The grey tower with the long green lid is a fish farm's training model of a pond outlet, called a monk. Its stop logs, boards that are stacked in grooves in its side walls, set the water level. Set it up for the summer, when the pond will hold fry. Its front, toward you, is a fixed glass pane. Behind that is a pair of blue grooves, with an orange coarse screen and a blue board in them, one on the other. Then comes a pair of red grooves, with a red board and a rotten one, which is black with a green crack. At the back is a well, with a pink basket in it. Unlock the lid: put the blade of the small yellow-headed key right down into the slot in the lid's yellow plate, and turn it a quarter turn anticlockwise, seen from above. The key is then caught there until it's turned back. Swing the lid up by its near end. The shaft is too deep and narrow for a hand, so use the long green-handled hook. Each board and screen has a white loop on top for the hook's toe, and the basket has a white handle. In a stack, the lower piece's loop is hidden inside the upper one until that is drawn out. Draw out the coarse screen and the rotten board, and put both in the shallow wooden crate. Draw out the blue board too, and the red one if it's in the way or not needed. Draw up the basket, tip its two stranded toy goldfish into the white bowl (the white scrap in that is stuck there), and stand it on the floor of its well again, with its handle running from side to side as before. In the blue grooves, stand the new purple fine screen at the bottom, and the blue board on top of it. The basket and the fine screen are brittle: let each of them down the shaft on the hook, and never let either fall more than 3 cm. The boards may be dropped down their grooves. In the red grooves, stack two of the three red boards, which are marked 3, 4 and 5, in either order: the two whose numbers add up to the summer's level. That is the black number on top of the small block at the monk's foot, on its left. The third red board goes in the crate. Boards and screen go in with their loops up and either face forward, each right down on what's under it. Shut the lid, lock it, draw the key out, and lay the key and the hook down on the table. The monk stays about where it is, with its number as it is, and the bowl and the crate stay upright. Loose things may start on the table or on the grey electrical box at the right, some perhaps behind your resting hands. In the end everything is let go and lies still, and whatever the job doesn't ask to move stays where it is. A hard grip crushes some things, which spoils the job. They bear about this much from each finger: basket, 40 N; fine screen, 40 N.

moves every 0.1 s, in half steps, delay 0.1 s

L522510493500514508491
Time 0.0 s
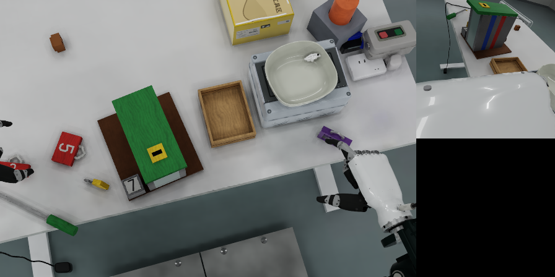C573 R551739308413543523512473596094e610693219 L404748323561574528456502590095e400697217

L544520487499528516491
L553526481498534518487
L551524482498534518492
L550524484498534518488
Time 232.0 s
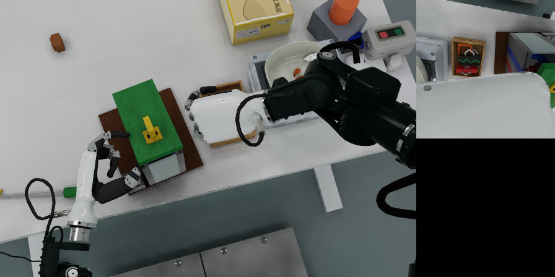C573 R501724331494599516407500463034e573653291 L462728317585480549448489585044e410709213

R496496501 L501544484493472476500e576558451
L502530490495484485500e563544456
L504532491496492491500
L501528494499496496500
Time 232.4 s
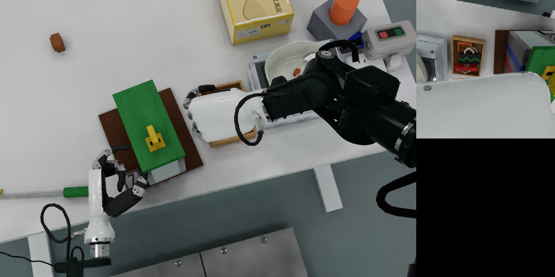C573 R500723331494598516407500463034e573652291 L462735315574473562436498577044e421718206

L503526495
L500520498498496498500e532516483
L500516498e535516481
L501518496
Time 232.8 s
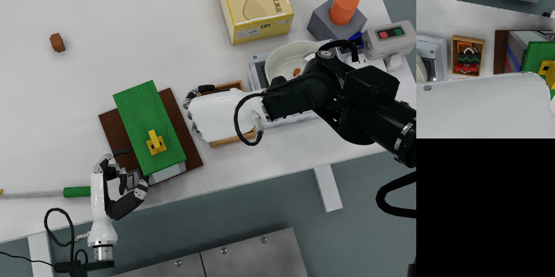C573 R500723331494598516407500463034e573652291 L462739314573472562435499576044e425719204

L500516498
L500514500
L500512500
L502512500e523508491
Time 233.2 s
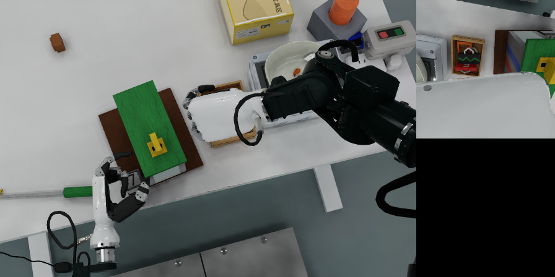C573 R500723331494598516407500463034e573652291 L462742314572472563434500575044e428721203

L502508500e523508489
L500508498
L500504498
hold
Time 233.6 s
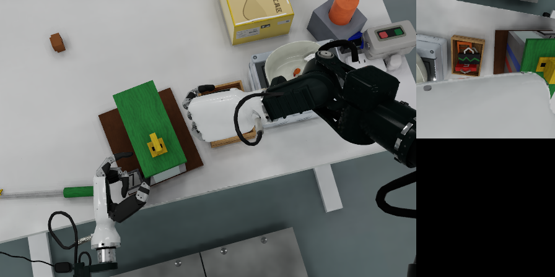C573 R500723331494598516407500463034e572652291 L462743314572472563434500575044e431722202

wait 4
R472500488 L495500485
R444500475 L490500471
R443500471 L488504471
R440500473500498500505 L476500470
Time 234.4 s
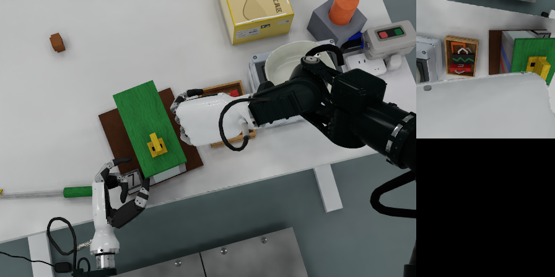C573 R494724329494599516407500464034e569652291 L462743311572471563434501575044e430721199

R435500471500498500505 L462494467
R441498471 L461496471e488494461
R443498471500498502505 L453496473e488492461
R440500473500500502505 L448494474
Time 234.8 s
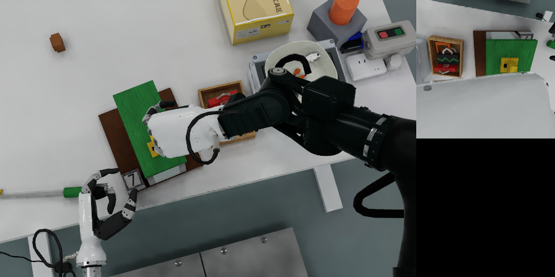C573 R483724324494599516407501463037e563652292 L456741305572471563434500576044e427720193

R442500473e455494500 L448494476
R465500482e469492499 L470496487
R484510497 L489500495
R495524503
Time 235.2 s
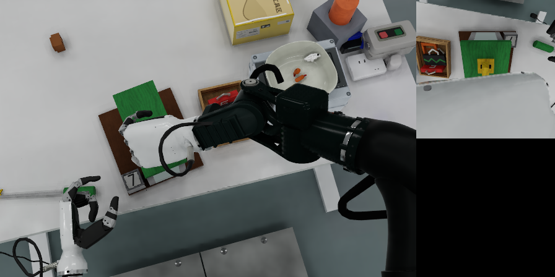C573 R474724320493598516407500463038e557652292 L448741302572472563434500575044e424718188

R500532502 Le512504492
R500528498 Le512504492
R500522500
R500518500
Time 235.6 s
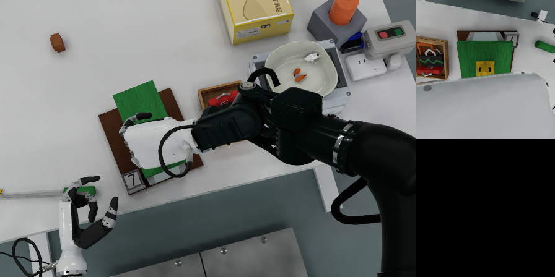C573 R474729321493598516407500463038e555656292 L448741302572472564434501575044e425718188

R500516500
R500514500
R500514500
R500514500
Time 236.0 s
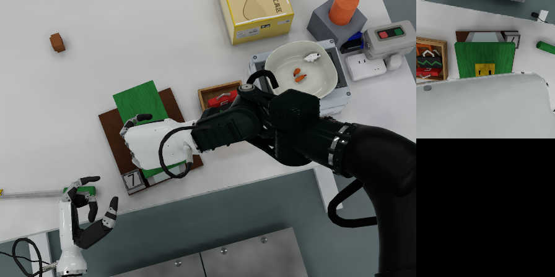C573 R474731321493598516407500463038e554657292 L448740302572472563434500575044e425718188

R500512498
R500508498500500500460
R500504498500500500460
R500504500500500500487
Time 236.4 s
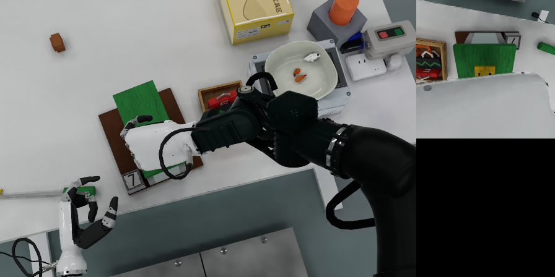C573 R474733321493598516407500463010e554658292 L448740302572472563434500575044e425719187

R500502500500500500495
R502502500500500500495
R502502500500500500495
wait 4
R500502500500516500495
R502502500500532500495
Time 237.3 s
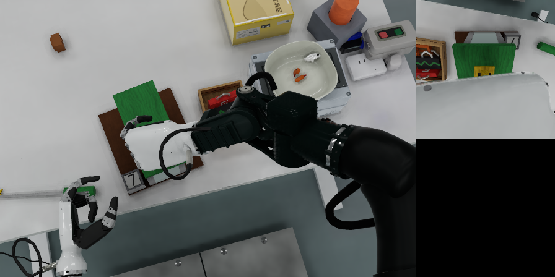C573 R473733321493598517407499465010e554658292 L448740302572472563434500575044e425719187

R504502499498538498495
R505502497498538498495
R505502497500538498495
R505502497500538498495
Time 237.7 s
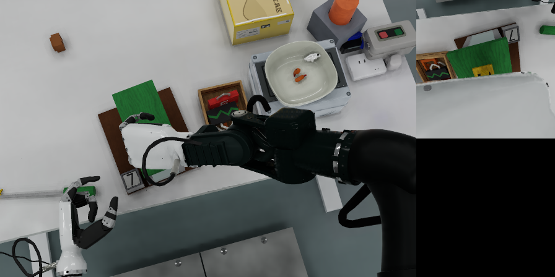C573 R473733321498598518400499492010e556657292 L448740302572472563434500575044e425719187

R505502497498538500495
R503502497498536500495
R501504496498536500495
R501504496500538500495
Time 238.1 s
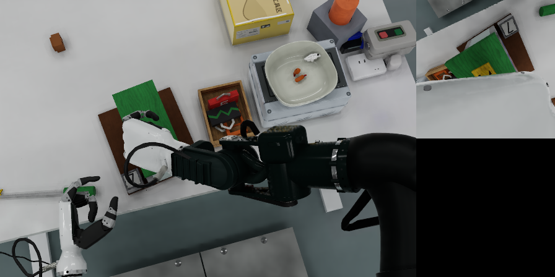C573 R474733321503598517402499520010e555658292 L448740302572472563434500575044e425719187

R501504496500538500495
R499504496498536498494
R499504496498520498515
R499504496498506500515
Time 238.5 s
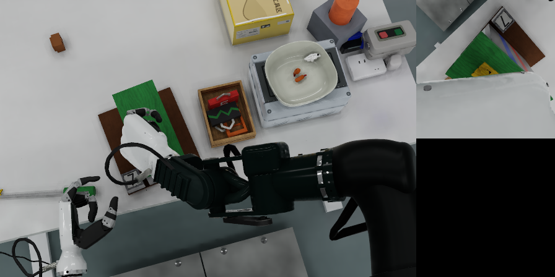C573 R474733321508598516410500544010e551661291 L448740302572472563434500575044e425719187

R500502498498502500508
hold
hold
hold
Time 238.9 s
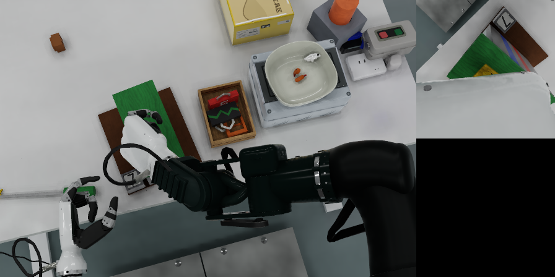C573 R475733320509598515411501545015e551662291 L448740302572472563434500575044e425719187

R498498500486502507500
R498500500473504512500
R507500506468508514500
R507500506468508514500
R507500506468508514500
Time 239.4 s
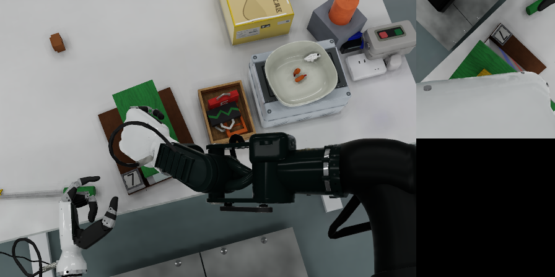C573 R473733319499600493412502548015e554662291 L448740302572472563434500575044e425719187

R507502508468508514500
R505502507466508513500
R505502505466508513500
R505502505469508512500
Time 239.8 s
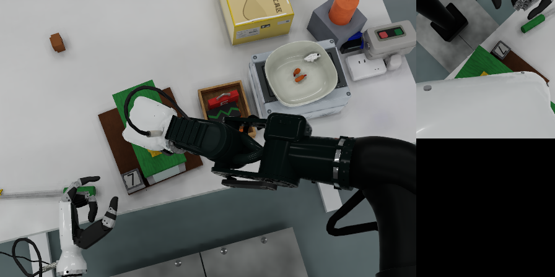C573 R473733319490596473414505550015e557664291 L448740302572472563434500575044e425719187

R505502503469506512500
R505502503466506513500
R505502503466508513500
R503504503468508514500
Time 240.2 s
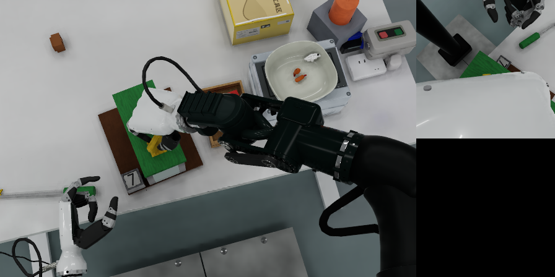C573 R474733320479585452415509553015e558666291 L448740302572472563434500575044e425719187

R500504500466506513500
R500506500466506513500
R498504498466506513500
R500504498480504506482
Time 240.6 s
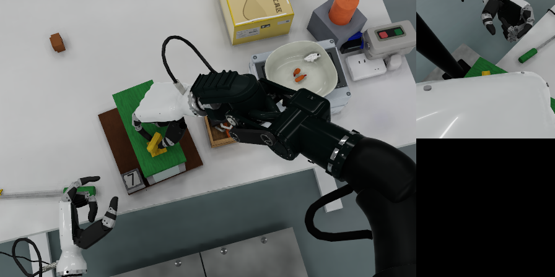C573 R474733320469569434417514554015e556670290 L448740302572472563434500575044e425719187

R500504500496502501482
R498500498500500500493
R498500498500500500493
R500500498500500502493
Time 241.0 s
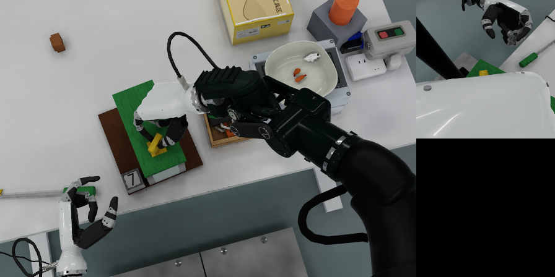C573 R474733320467565431417515554011e555672290 L448740302572472563434500575044e425719187

R500500498500516502493
R500500498500532500493
R505500497498538500493
R504500499498538500493
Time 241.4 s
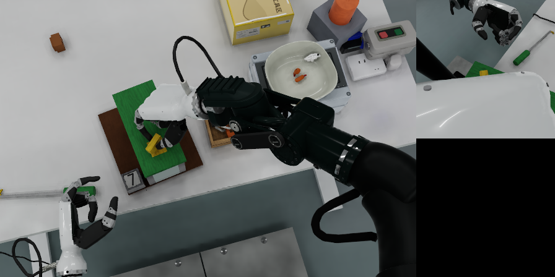C573 R473733319457565437426515566011e560673290 L448740302572472563434500575044e425719187

R505502497500538500493
R505504497500538500493
R505504497498538502493
R505504497498538500493
